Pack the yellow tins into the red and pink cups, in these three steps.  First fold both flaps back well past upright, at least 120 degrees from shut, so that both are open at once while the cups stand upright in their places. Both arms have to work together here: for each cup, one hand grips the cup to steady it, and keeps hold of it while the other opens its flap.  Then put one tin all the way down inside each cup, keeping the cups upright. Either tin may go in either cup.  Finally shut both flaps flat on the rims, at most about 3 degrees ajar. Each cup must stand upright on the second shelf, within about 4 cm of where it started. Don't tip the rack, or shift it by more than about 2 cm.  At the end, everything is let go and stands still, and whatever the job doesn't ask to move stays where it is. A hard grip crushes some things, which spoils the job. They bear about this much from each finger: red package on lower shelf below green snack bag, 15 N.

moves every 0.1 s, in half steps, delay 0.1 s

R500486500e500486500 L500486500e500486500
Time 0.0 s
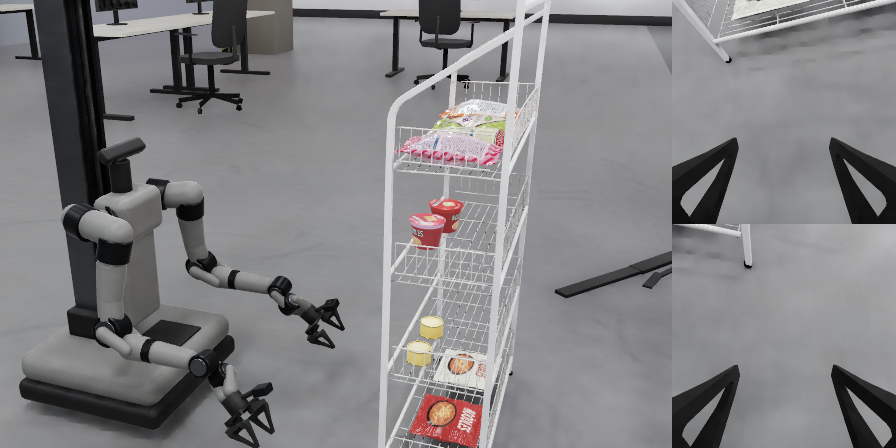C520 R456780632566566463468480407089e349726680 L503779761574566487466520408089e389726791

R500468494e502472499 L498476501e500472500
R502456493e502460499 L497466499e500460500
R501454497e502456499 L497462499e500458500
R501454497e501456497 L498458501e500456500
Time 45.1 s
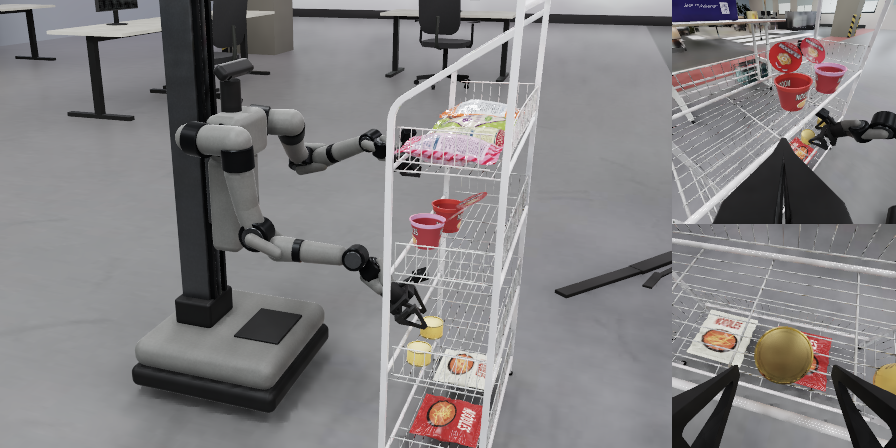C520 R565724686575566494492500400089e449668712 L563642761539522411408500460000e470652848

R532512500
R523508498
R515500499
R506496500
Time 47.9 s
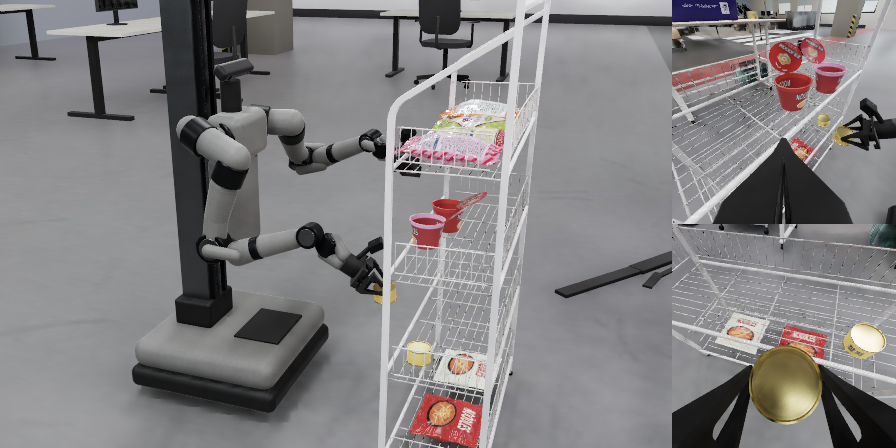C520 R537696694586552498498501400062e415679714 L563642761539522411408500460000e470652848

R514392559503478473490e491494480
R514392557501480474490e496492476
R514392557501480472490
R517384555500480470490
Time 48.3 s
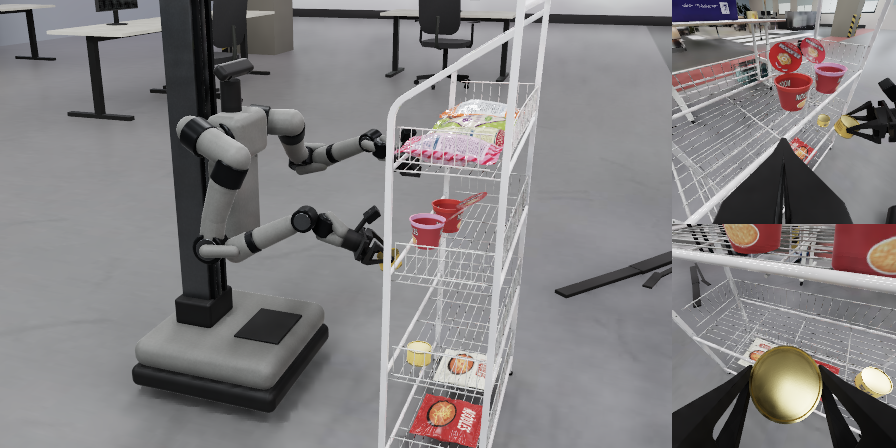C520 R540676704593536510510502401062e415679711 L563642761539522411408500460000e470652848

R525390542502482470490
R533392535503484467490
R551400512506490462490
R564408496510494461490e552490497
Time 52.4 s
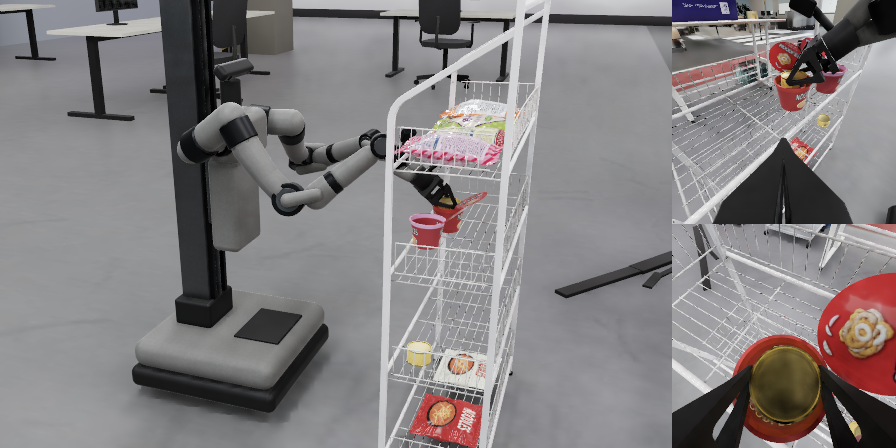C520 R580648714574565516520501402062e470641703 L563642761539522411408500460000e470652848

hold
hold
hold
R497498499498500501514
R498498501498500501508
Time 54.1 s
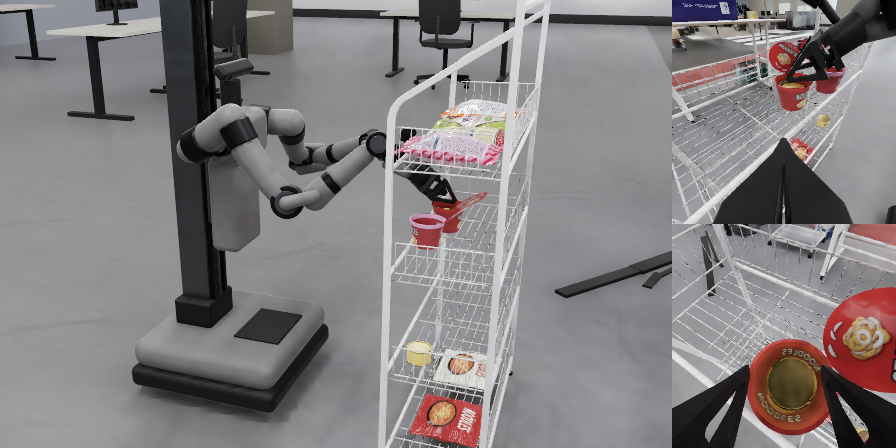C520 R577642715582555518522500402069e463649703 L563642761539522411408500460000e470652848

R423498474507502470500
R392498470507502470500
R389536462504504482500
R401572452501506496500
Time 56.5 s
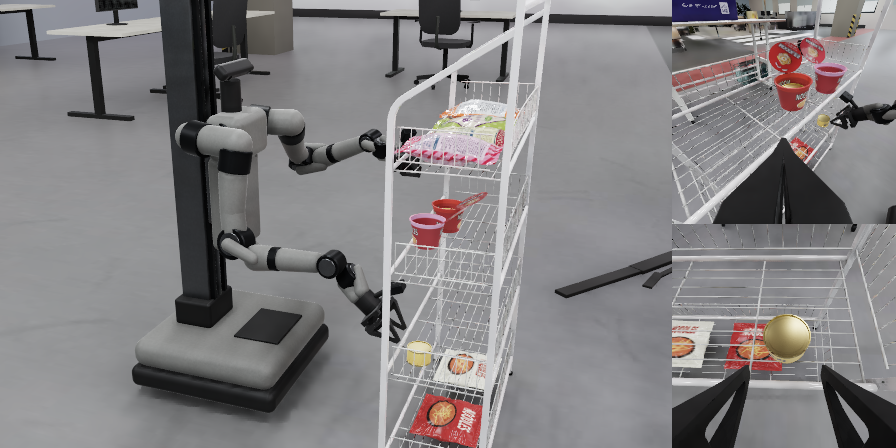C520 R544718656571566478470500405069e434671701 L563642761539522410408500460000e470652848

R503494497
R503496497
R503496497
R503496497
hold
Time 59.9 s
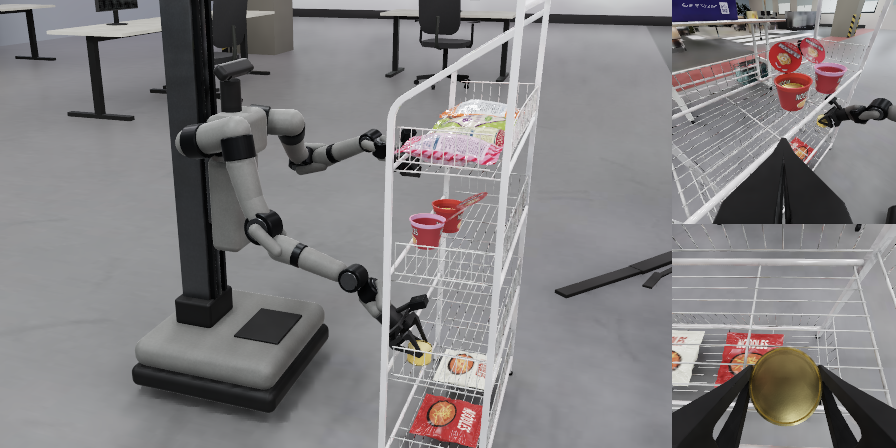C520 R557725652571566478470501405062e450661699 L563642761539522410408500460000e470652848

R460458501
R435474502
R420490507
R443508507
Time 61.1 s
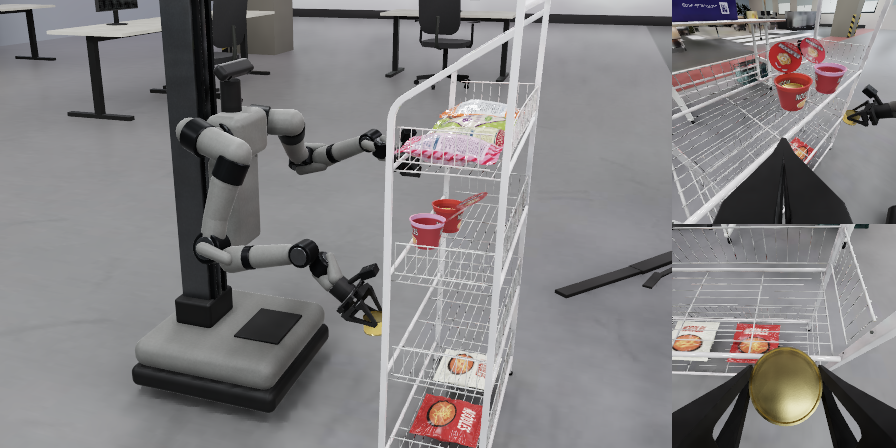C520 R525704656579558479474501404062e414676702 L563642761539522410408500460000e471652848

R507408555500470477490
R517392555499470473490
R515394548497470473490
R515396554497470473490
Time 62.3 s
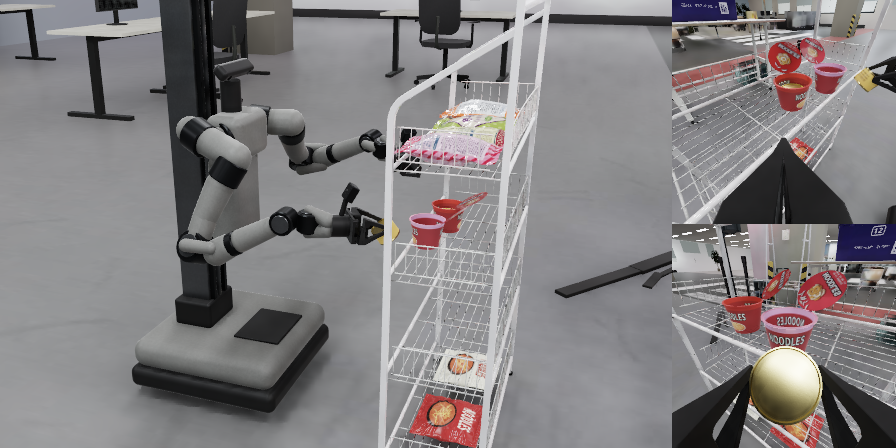C520 R534650679598505520520499402062e407673696 L563642761539522410408500460000e471652848

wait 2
R503496501
R503496501
R502494499
R500496500
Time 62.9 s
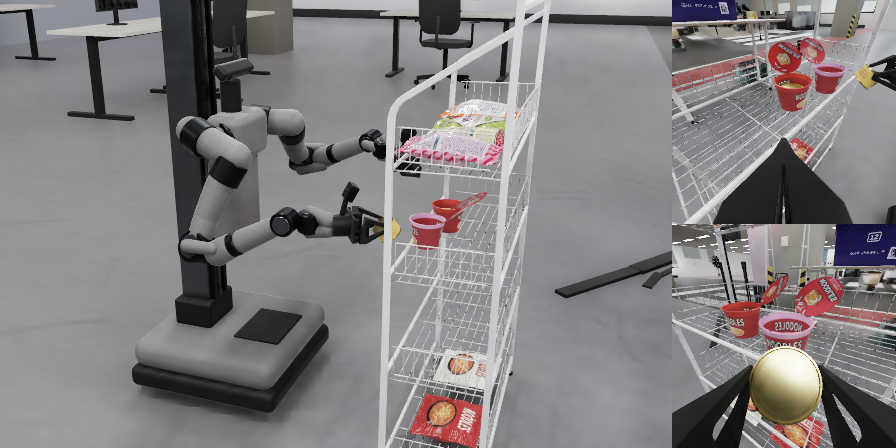C520 R534650679598504520520499402062e407673697 L563642761539522410408500460000e471652848

hold
hold
hold
R509470501
R518440502
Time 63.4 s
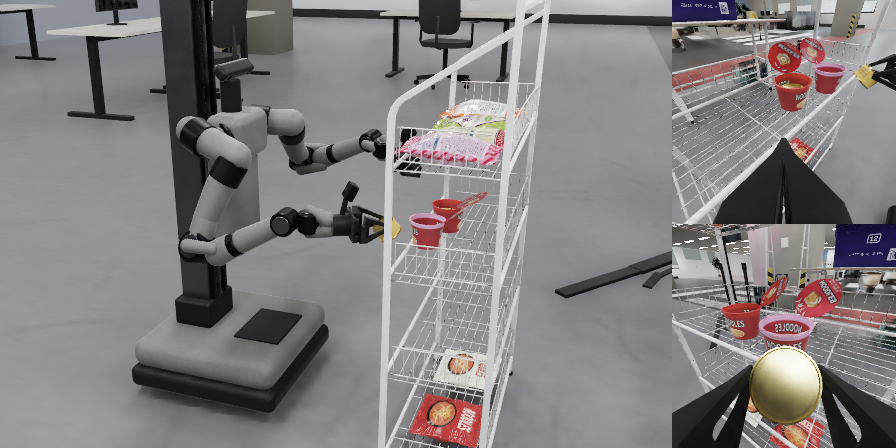C520 R534649679598504521521500402062e410673696 L563642761539522410408500461000e471652848

R526418501
R525410504
R541428509
R560444513e562466465
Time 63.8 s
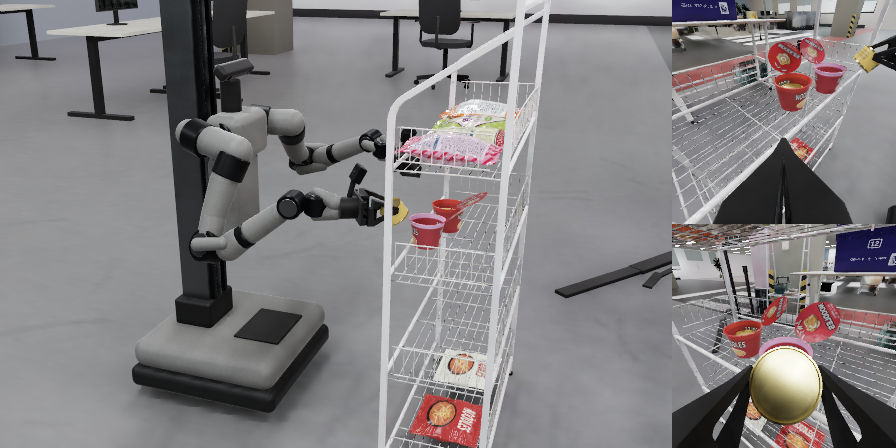C520 R540634679598504520520500402062e419670691 L563642761539522410408500461000e471652848

R571470515e560466470
R570492507
R558514507497502503490
R547524502496502508490
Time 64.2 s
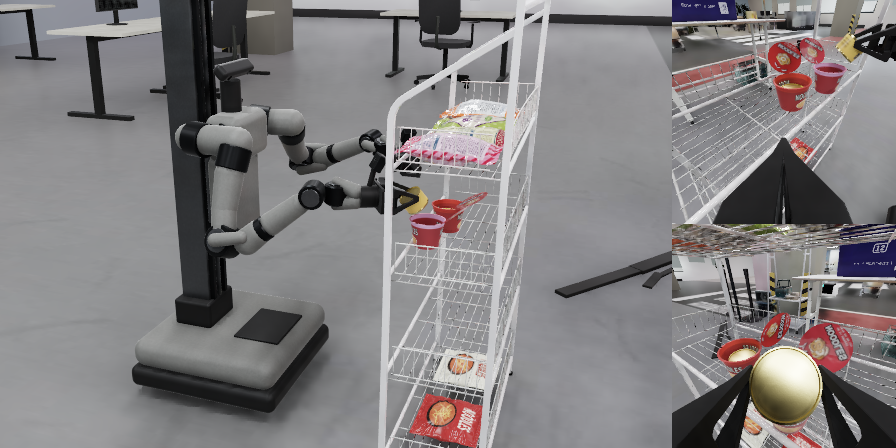C520 R555634683597506522522501402062e430664687 L563642761539522410408500461000e471652848

R534530501493502522490
R525530500490504531490
R518522496487504536490
R513518495486502539490
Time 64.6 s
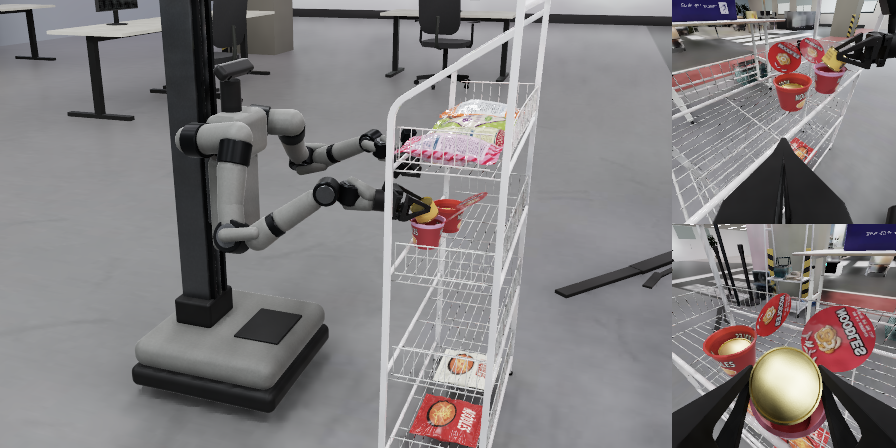C520 R559641685594527521522502402062e437658684 L563642761539522410408500461000e471652848

R510518492487502541490
R508514493488502538490
R506502492492502524490
R504502492493502522490
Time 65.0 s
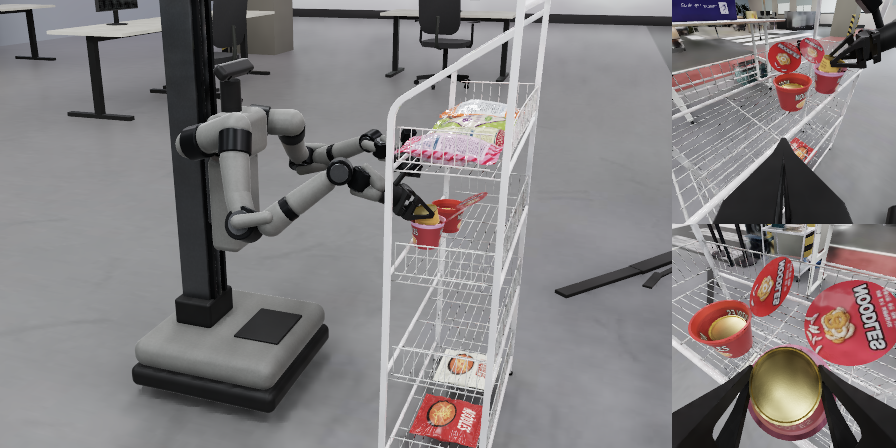C520 R561643684586547519521501402062e444649680 L563642761539522410408500461000e471652848

R502512495491502529490
R501508496492502524490
R504498492493502515490
R502508493494502513490
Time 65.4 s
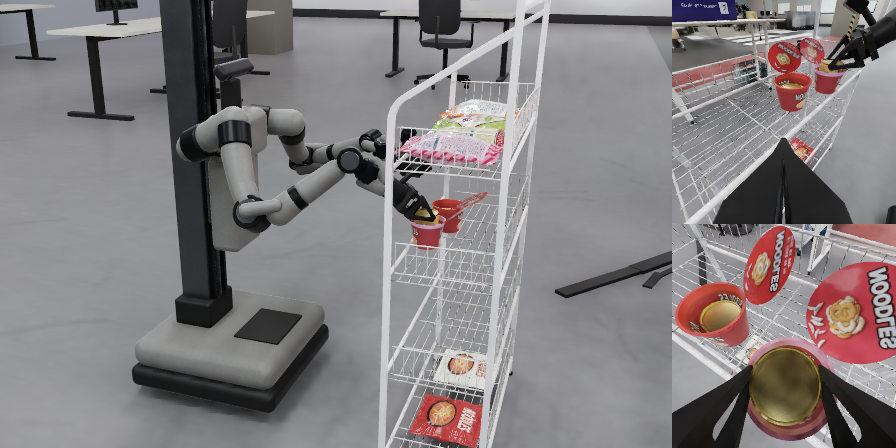C520 R561646684578561517521500402062e449642678 L563642761539522410408500461000e471652848

R501514497496502514490
R501508496496502508490
R502498493e499484492
R500498494e497488492
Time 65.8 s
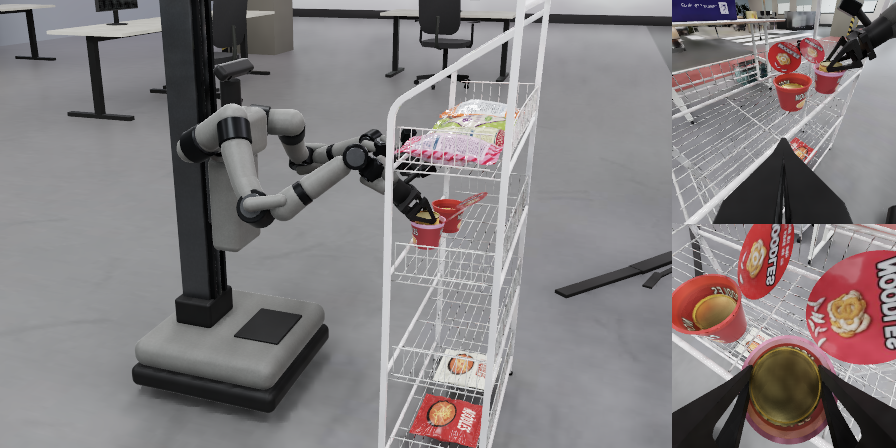C520 R562648685574565517521501402062e451639678 L563642761539522410408500461000e471652848

R497496492
R498498488
R499500490
R497500492
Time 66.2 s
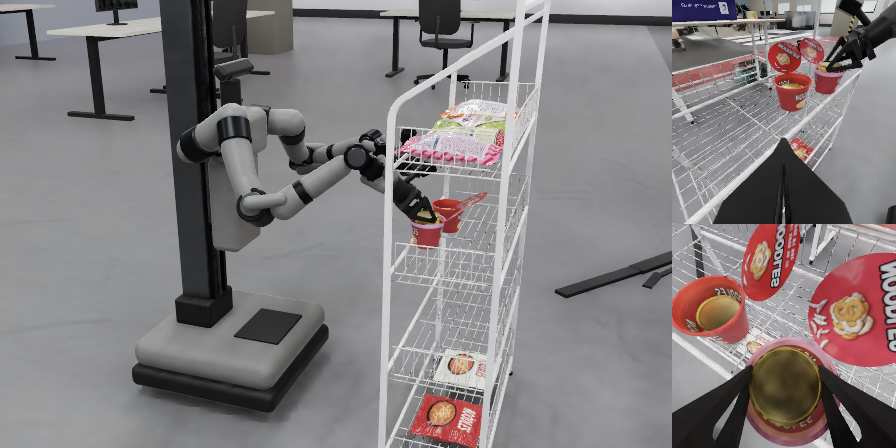C520 R562648685574565517521501402062e451639678 L563642761539522410408500461000e471652848

R498498494
R499498496
hold
hold
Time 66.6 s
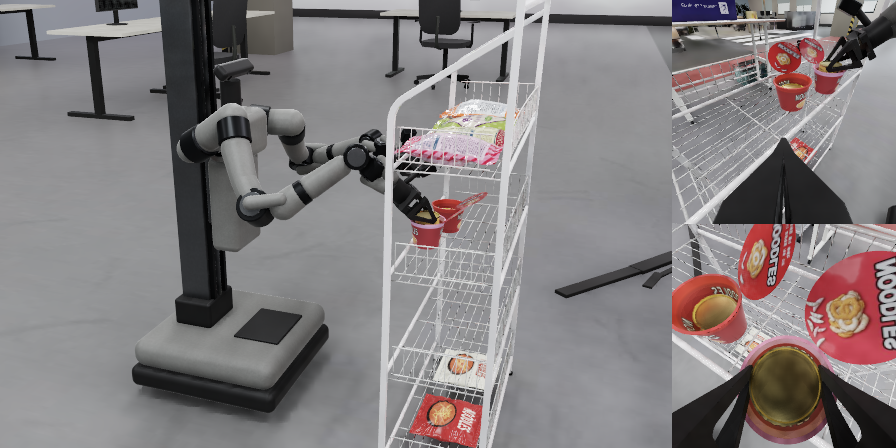C520 R562648684574565516521500402062e451639677 L563642761539522410408500461000e471652848

R500498500500500500514
R500498500500500500508
R500498500500500500507
hold
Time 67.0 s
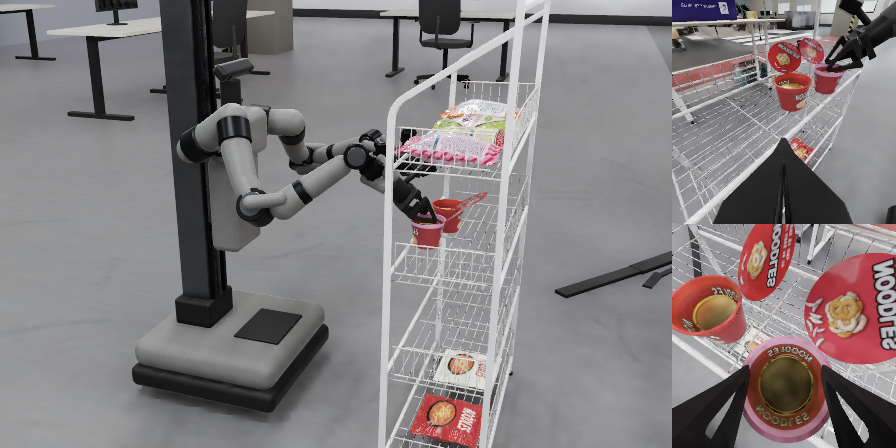C520 R562647684574565516521500402069e451638677 L563642761539522410408500461000e471652848

hold
hold
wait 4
R495490498502500493460
R488482496504500486460
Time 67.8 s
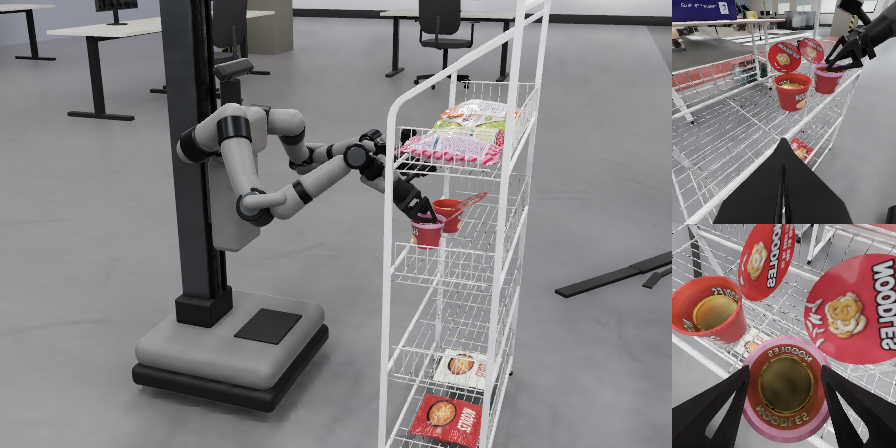C520 R561646684576563516521500402044e448641677 L563642761539522410408500461000e471652848

R474480492506500476460
R461486493507500472467
R424494484506500470483
R393498479508498469500
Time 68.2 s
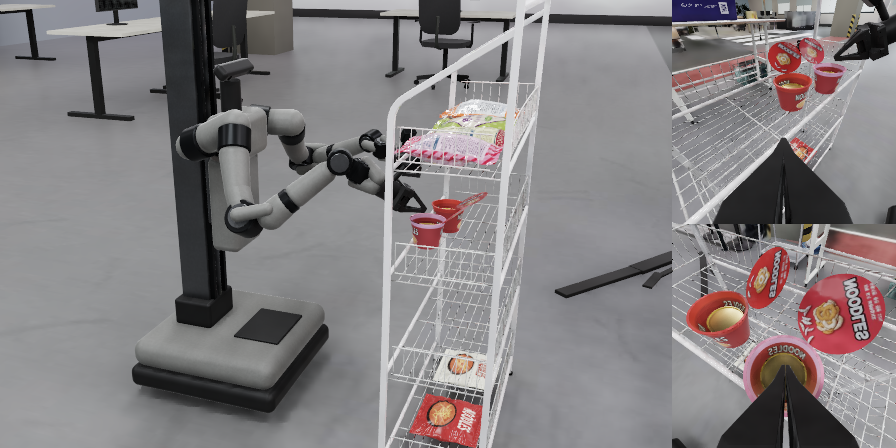C520 R551640681588544517520499402000e437649676 L563642761539522410408500460000e471652848

R447512451506496481500
R515528435504492492500
R557514416502492495500
R567498414500492494500
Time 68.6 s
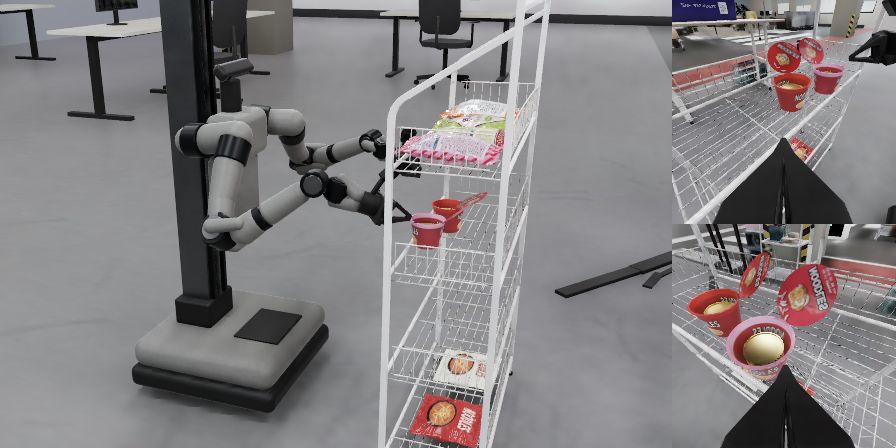C520 R553645666591536522523501403000e431650674 L563642760538522410408500461000e471652848

R574498421500492494500
R577500424500492494500
R588500462499496498500
R604498505
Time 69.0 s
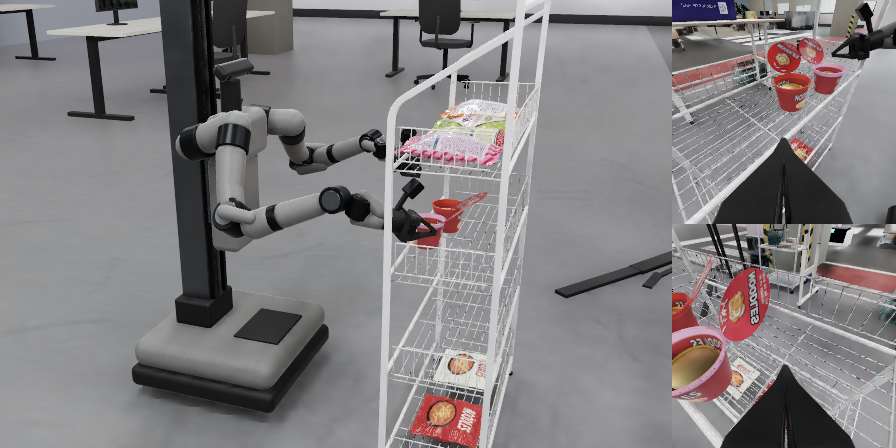C520 R565649650590537522524500403000e441641673 L563642760538522410408500461000e471652848

R599490539501494497500
R584484544501494497500
R531470540503488490500
R490458542505478483500
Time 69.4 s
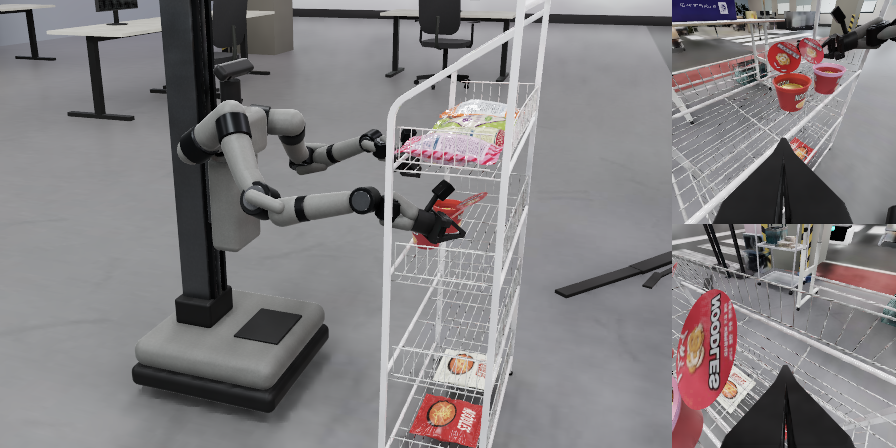C520 R581646658590534526528500404000e453635677 L563642761538522410408500461000e471652848

R465464544505474483500
R455482539505478490500
R449490548504482494500
R444494552504484499500
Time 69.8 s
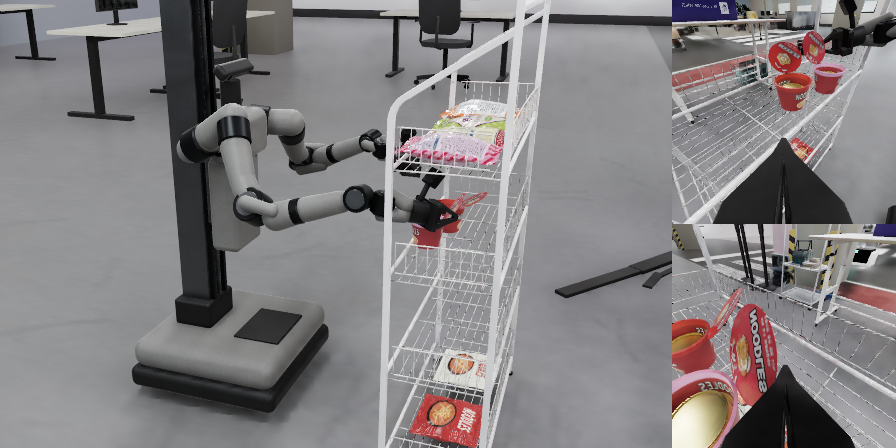C520 R572640669587525542544499410000e445640674 L563642761539522410408500460000e471652848

R438506547499492504500
R439514543497498510500
R441516542496500512500
R444518539495502515500
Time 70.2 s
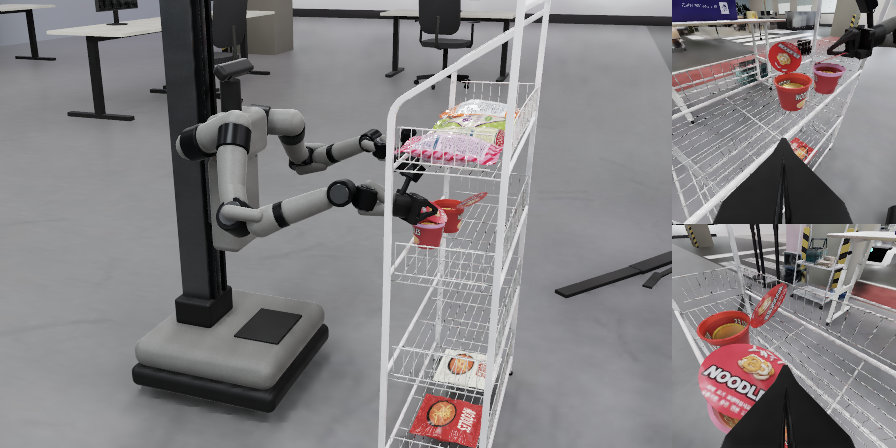C520 R560642678584531543546500411000e436644672 L563642761539522410408500460000e471652848

R452522532493504515500
R460526531491504518500
R474520518494502513500
R489510510496498508500
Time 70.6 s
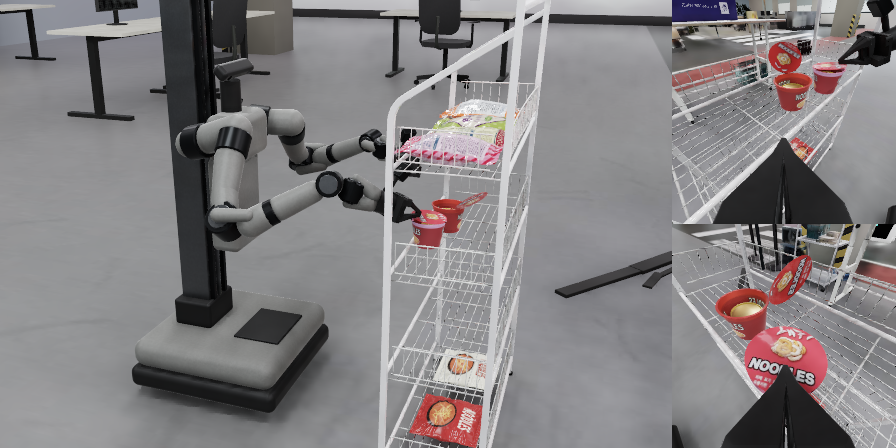C520 R554645682582541539543499410000e432645671 L563642761539522410408500460000e471652848

R496512506498498507500
R496512508496500508500
R498504507
R498504505
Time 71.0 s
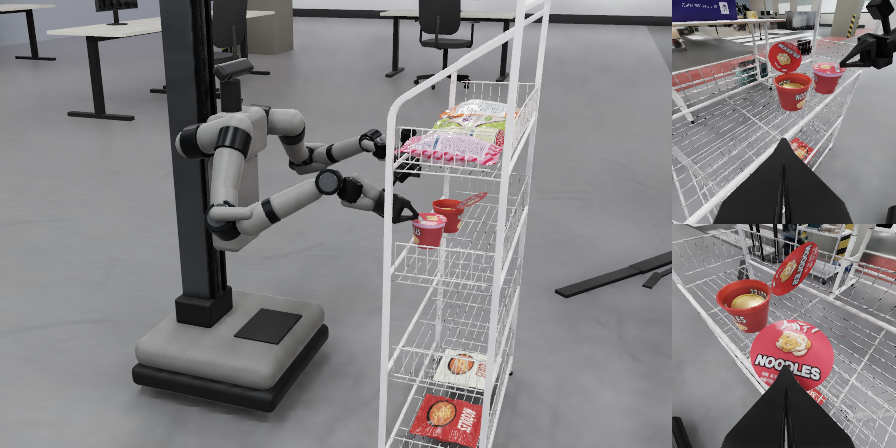C520 R553647683581544538543500410000e431645670 L563642761539522410408500460000e471652848

R499502504
R499500503
R494484502
R491470499
R495472498502510495500
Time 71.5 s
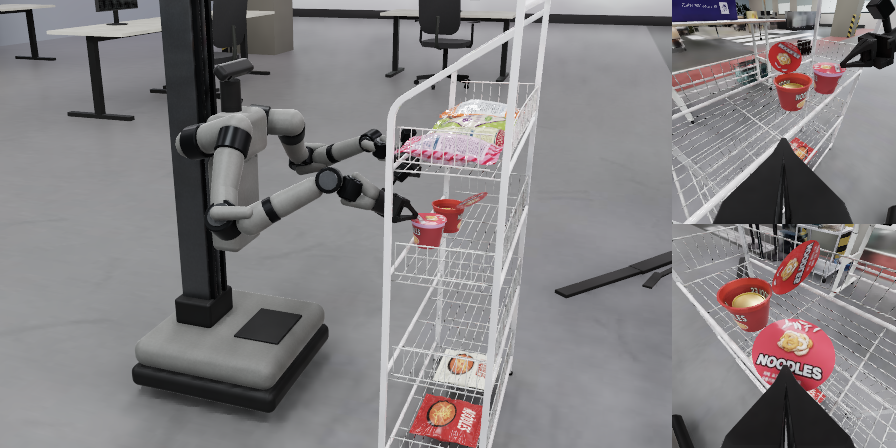C520 R552646683580546539543500410000e431645671 L563642761539522410408500460000e471652848

R499474498504520488500
R500486506507524485500
R499500509511526488500
R501496508510526486500
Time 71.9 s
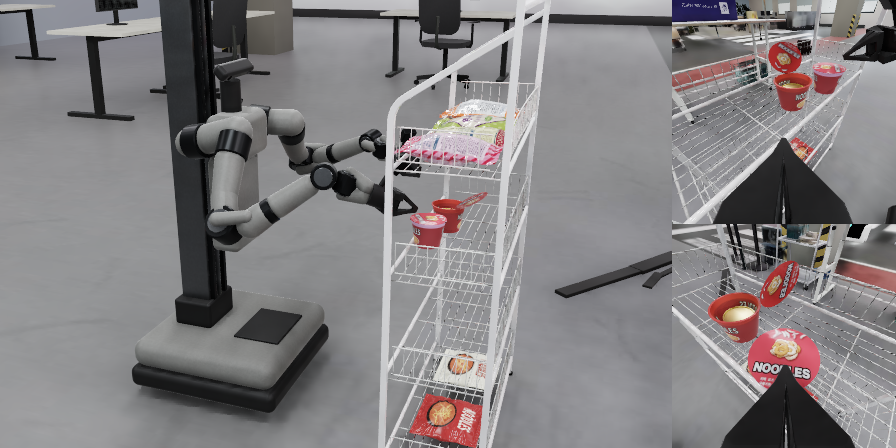C520 R552643682589538524527498404000e431651675 L563642761539522410408500460000e471652848

R501486504507526485500
R501490504505514490500
R501494502502504495500
R500496500
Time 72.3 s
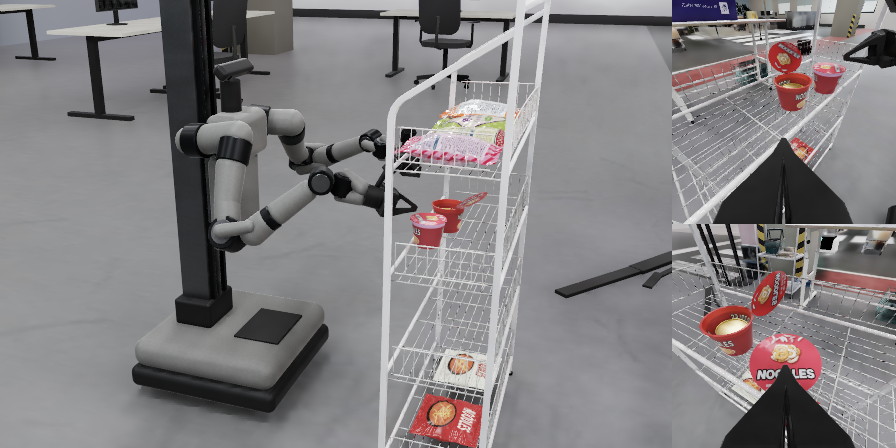C520 R552642683593532515516500401000e432658681 L563642761539522410408500460000e471652848

R500494500
R500494500
R502492499
R502494499
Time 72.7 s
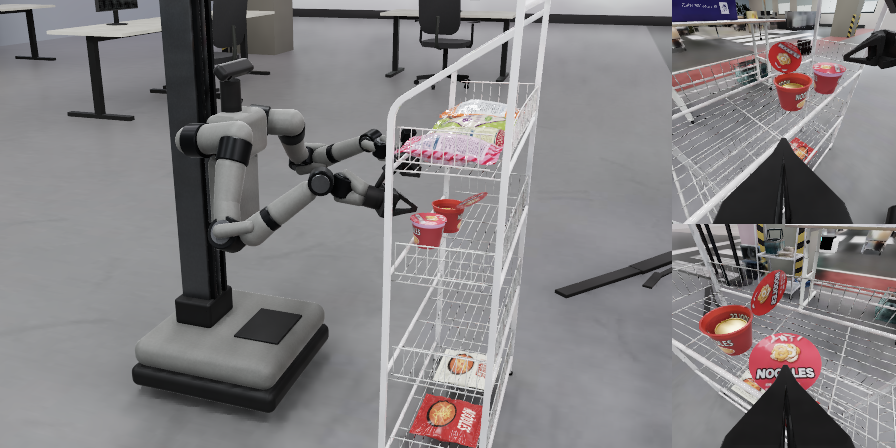C520 R552642683594532515516500401000e431658681 L563642761539522410408500460000e471652848

R500496500
R500496500
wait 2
R517500500501498502500
R534500501501496502500
R561502500499492504500
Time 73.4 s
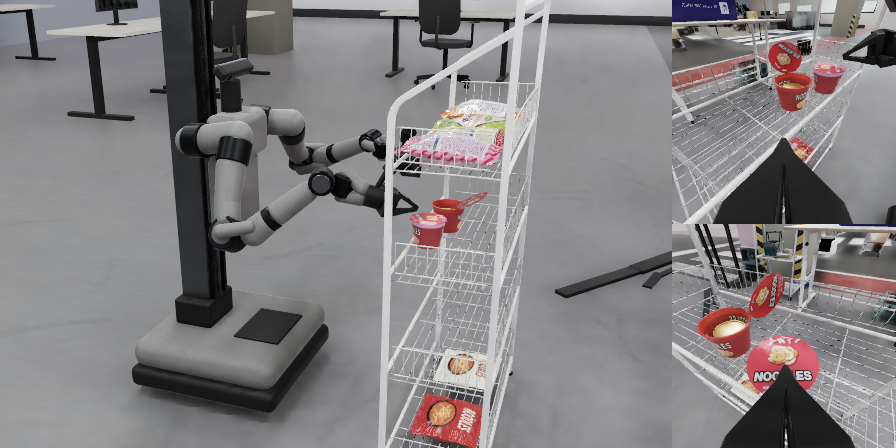C520 R555641681594531515516500401000e434656680 L563642761539522410408500460000e471652848

R578502504499488504500
R587498501499486503500
R590494502499486503500
R589496507498488505500
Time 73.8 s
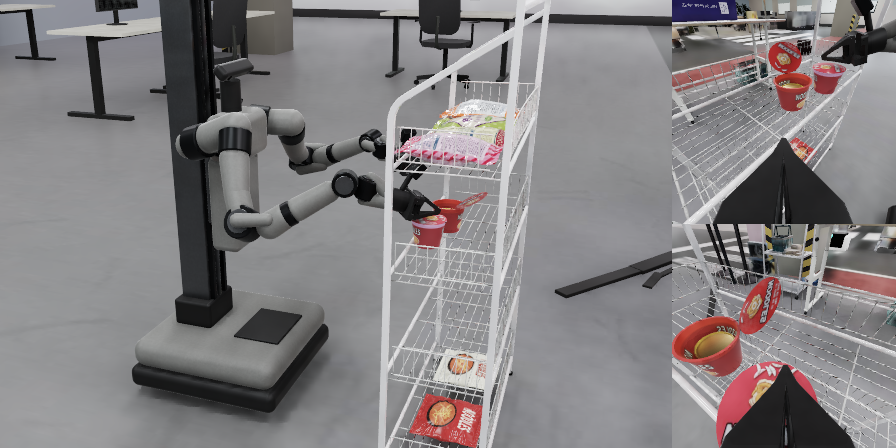C520 R574644681591535524525500403000e447646680 L563642761539522410408500460000e471652848

R589494511499488503500
R581490525500492500500
R573494532
R531484551503494490500
